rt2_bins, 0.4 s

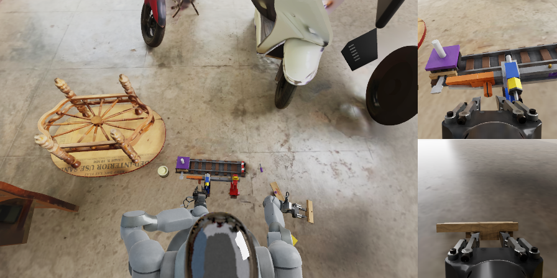R 279 -625 17, -14 -88 -46, -99 15 0, 34. L 439 93 114, 72 7 -69, -6 -99 -16, 26. Camera 46 17 1541, 47 1 -88, 0 -100 -1

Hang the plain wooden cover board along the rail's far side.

0 142 140 167 133 129 139 255 128 128 128 128 128 128 188
